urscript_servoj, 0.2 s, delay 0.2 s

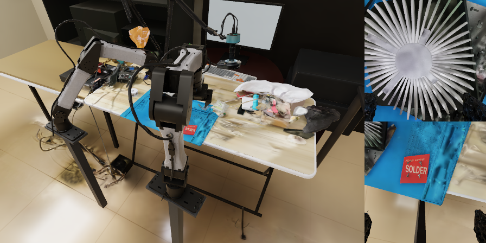R joints 17 85 79 -70 -1 -5, 289 -216 181, 22 9 -97, 37 -93 0, 94. L joints -38 131 108 -57 13 51, 358 -17 50, -1 -28 -96, -100 1 0, 76. Camera -328 -538 702, 64 39 -66, 52 -85 0
servoj([0.2928, 1.4839, 1.3717, -1.2212, -0.0202, -0.0871]) # right
rq_move(0) # right
servoj([-0.6693, 2.2839, 1.8922, -0.9998, 0.2197, 0.8879]) # left
rq_move(50) # left

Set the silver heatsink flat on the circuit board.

servoj([-0.6978, 2.0797, 1.5495, -0.6758, 0.1569, 0.4419]) # left
rq_move(1) # left
